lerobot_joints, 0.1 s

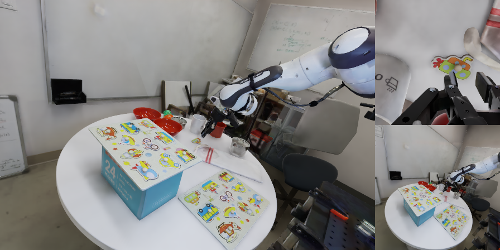R joints -39 73 23 -72 -10 150 -63, 719 -245 56, 25 19 -95, -62 79 -1, 31. Camera 254 499 485, 56 -72 -42, -69 -68 24
{"j1.pos": -39.5, "j2.pos": 72.8, "j3.pos": 22.8, "j4.pos": -71.7, "j5.pos": -9.8, "j6.pos": 149.5, "j7.pos": -63.1, "grip.pos": 36}

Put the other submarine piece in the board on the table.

{"j1.pos": -39.8, "j2.pos": 73.3, "j3.pos": 23.3, "j4.pos": -71.3, "j5.pos": -9.4, "j6.pos": 149.6, "j7.pos": -63.3, "grip.pos": 34}
